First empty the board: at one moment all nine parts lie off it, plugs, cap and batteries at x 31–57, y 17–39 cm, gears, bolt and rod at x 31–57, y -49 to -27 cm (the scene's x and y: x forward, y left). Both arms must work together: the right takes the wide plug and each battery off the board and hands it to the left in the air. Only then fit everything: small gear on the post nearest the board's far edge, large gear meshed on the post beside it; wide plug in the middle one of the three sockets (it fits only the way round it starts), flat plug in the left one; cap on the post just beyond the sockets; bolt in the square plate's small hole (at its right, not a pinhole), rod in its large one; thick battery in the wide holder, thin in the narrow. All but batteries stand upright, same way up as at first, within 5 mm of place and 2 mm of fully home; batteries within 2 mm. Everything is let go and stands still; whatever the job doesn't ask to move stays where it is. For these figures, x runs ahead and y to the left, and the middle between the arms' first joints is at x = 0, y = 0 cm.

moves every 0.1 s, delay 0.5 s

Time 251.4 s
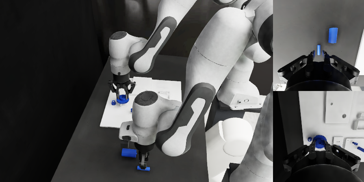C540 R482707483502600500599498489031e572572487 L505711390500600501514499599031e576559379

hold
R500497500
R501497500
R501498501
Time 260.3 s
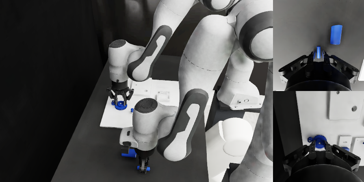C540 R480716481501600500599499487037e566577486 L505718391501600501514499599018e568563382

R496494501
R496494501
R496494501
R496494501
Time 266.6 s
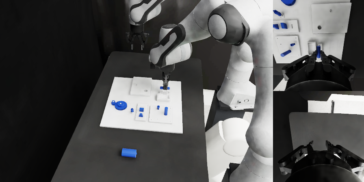C540 R501691576501600500599499488048e580568513 L536708503503600499515500599014e574574417

L497511506502498502490
L498511504
L499508503
L499504503
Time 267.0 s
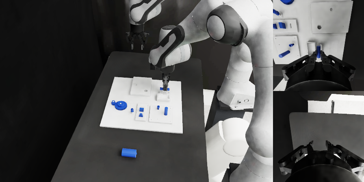C540 R502691576501600500599499487048e580568513 L536709503502600499515500599014e573575419

L499500502
L499498501
L499497500
L500498499
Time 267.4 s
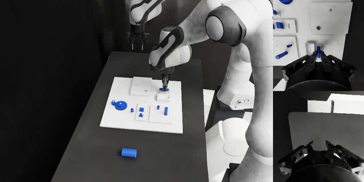C540 R502691576501600500599499487048e581568513 L535712504501600501513499599014e573576420

L501499498
L501499498
L501499498
L501499498
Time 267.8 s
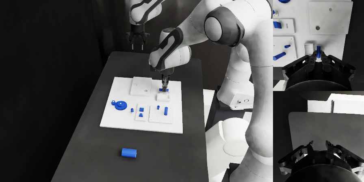C540 R502691575501600500599499487048e581567513 L535712505500600501513499599014e573577420

L501499498
L501499498
L502499498
L503500498
L504501498
L505501497
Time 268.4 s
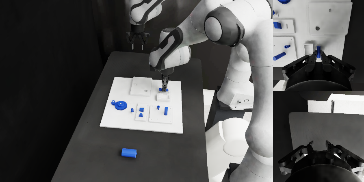C540 R502691576501600500599499487048e581567513 L535712505500600501513499599014e573577420

L505502497
L505503497
L503504497
L502505498
L501505498
L501506499
L500506500
L500507500
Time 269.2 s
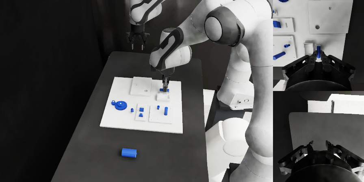C540 R502691576501600500599499487048e581567513 L536713505501600501513499599014e573577420

L499507501
L498507501
L499506502
L499505502
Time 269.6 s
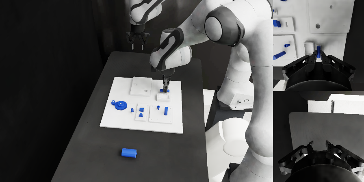C540 R502691576501600500599499487048e581567513 L536713504501600500513500599014e573577421

L499505502
L499505502
L500504502
L500503501
L499502500
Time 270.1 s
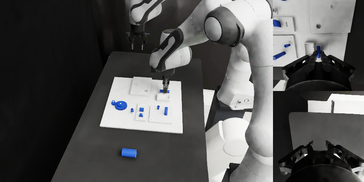C540 R502691576501600500599499487048e581567513 L536714504501600500513500599014e573577421

hold
hold
hold
hold
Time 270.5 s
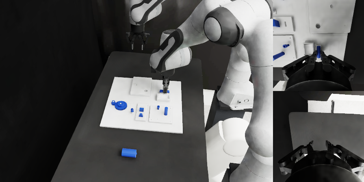C540 R502691576501600500599499487048e581567513 L536715504501600501513499599014e573578421

L499499500499500500514
L499499500499500500509
L499499500499500500509
hold
L501499501
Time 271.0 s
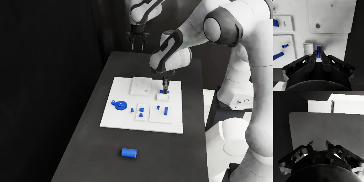C540 R502691576501600500599499487048e581567513 L536715504501600501513499599014e572578421

L502499501
L502499501
hold
hold
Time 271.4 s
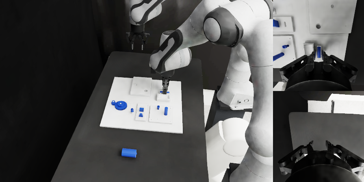C540 R502691576501600500599499487048e581567513 L536715504500600501513499599023e572578421

hold
hold
L500491500
L500482500
